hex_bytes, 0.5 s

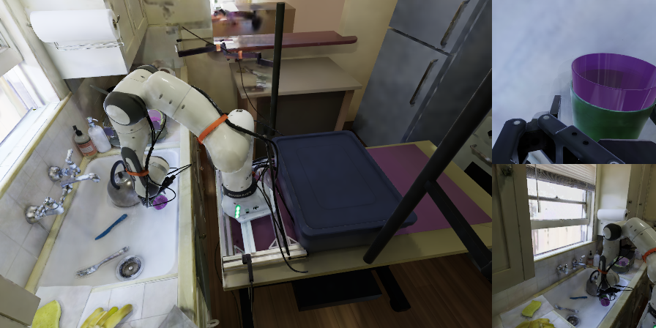R -464 1007 793, 4 99 11, -63 11 -77, 88. Camera 865, 0 69 73, 100 0 0

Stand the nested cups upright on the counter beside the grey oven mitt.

8037FC80080E7F9807000
